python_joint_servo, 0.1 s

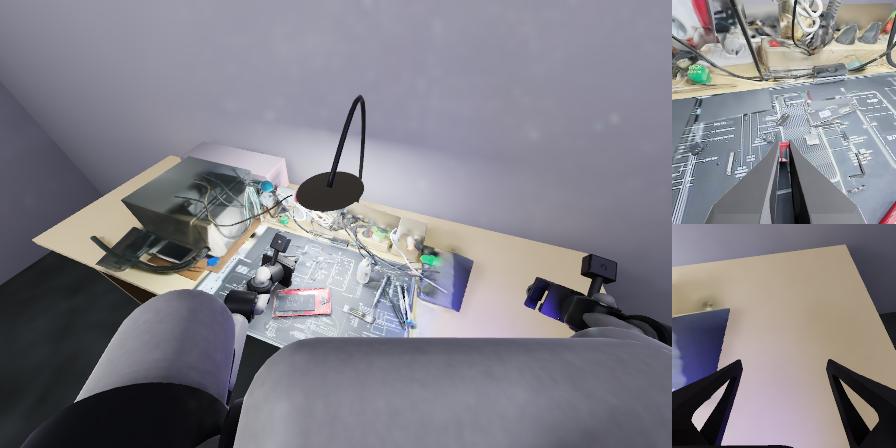R joints 47 21 56 -149 62 65 19, 313 -433 133, 61 -34 -71, -49 -87 -1, 89. L joints 30 24 6 -121 1 22 -31, 493 186 27, 76 -43 -49, -49 -87 0, 10. Torso joints 654. Base. Camera 63 61 633, 69 0 -72, 0 -100 1
right.servo_j([0.814, 0.373, 0.985, -2.604, 1.077, 1.133, 0.335])
right.gripper.move(0.089)
left.servo_j([0.517, 0.421, 0.100, -2.109, 0.020, 0.376, -0.547])
left.gripper.move(0.010)
torso.move(0.654)
base.move(0.000, 0.000, 0.000)

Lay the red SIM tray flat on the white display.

left.servo_j([0.570, 0.460, 0.177, -2.153, 0.061, 0.375, -0.584])
left.gripper.move(0.000)
base.move(0.000, 0.000, -0.001)
